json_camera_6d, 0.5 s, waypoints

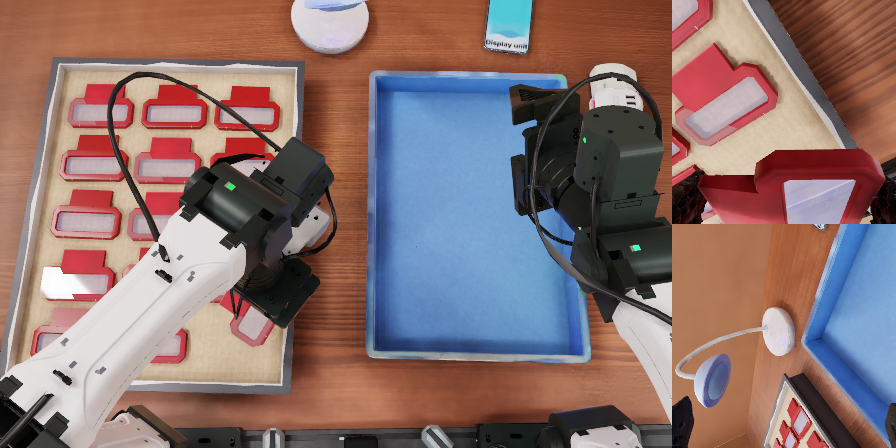R 208 -109 731, -23 -59 77, 20 75 63, 90. L -87 73 758, -3 35 94, 80 57 -18, 71. Camera 888, -1 -30 -95
{"right": {"position": [0.208, -0.109, 0.731], "rotation": [0.954, -0.295, 0.055, 0.196, 0.752, 0.630], "gripper": 0.090}, "left": {"position": [-0.087, 0.073, 0.758], "rotation": [0.593, -0.749, 0.295, 0.804, 0.566, -0.182], "gripper": 0.071}}

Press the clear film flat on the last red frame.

{"right": {"position": [0.208, -0.109, 0.731], "rotation": [0.954, -0.295, 0.055, 0.196, 0.752, 0.630], "gripper": 0.091}, "left": {"position": [-0.116, 0.121, 0.782], "rotation": [0.940, -0.164, 0.300, 0.239, 0.943, -0.233], "gripper": 0.055}}
